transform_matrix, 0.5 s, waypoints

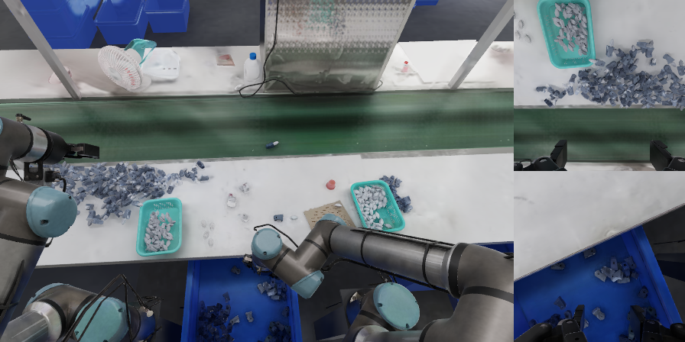R 140 -44 52, 0 0 -100, -41 -91 0, 52. L 381 440 428, 48 -1 -88, 2 100 -1, 87. Camera -93 -2 1047, 54 -4 -84, -5 -100 1
right matrix: 0.910 -0.414 -0.002 0.140 -0.414 -0.910 -0.002 -0.044 -0.001 0.003 -1.000 0.052; gripper: 0.052
left matrix: -0.878 0.015 0.479 0.381 0.009 1.000 -0.015 0.440 -0.479 -0.008 -0.878 0.428; gripper: 0.087

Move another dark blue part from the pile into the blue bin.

right matrix: 0.802 -0.598 0.001 0.314 -0.598 -0.802 0.000 -0.133 0.000 -0.001 -1.000 0.071
left gripper: 0.088
